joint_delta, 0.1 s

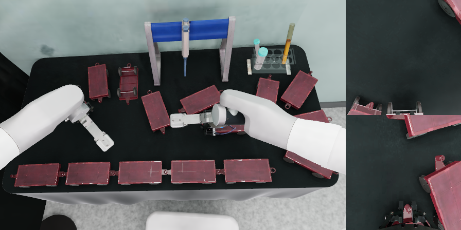R joints 78 28 -104 -84 30 40 30, 474 -36 36, 26 24 -94, 96 6 28, 14. L joints -97 58 122 -89 23 -1 -60, 479 402 88, 27 28 -92, -73 69 -1, 18. Camera 142 2 886, 39 8 -92, 5 -100 -7

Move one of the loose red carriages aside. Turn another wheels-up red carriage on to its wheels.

R500500500500500500500486 L521485491557446432516482
